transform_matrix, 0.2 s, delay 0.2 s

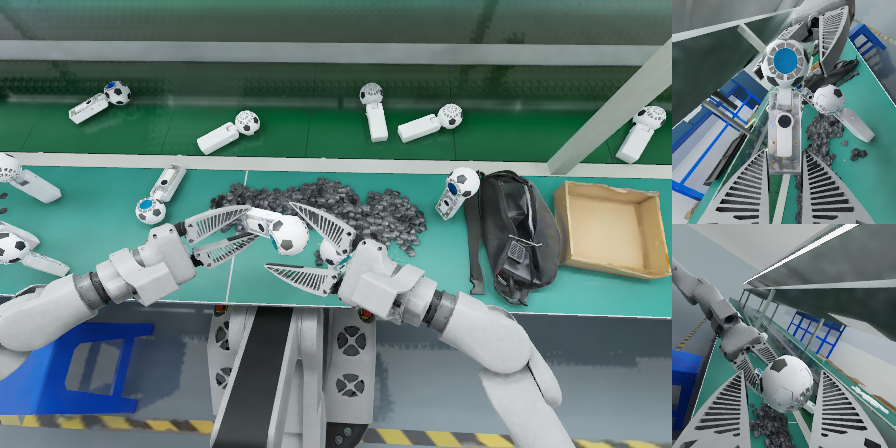R 422 -81 263, 43 90 -6, 82 -36 44, 96. L 473 6 196, 57 -79 -24, -63 -23 -74, 43. Camera 237 -184 766, 39 4 -92, 4 -100 -3
right matrix: -0.379 0.821 0.426 0.422 0.239 -0.358 0.903 -0.081 0.894 0.444 -0.061 0.263; gripper: 0.096
left matrix: -0.523 -0.634 0.569 0.473 -0.572 -0.234 -0.786 0.006 0.631 -0.737 -0.241 0.196; gripper: 0.043

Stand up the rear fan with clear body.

right matrix: -0.382 0.818 0.431 0.428 0.240 -0.363 0.900 -0.077 0.893 0.447 -0.058 0.264; gripper: 0.034
left matrix: -0.523 -0.634 0.570 0.473 -0.572 -0.234 -0.786 0.006 0.631 -0.737 -0.240 0.196; gripper: 0.000
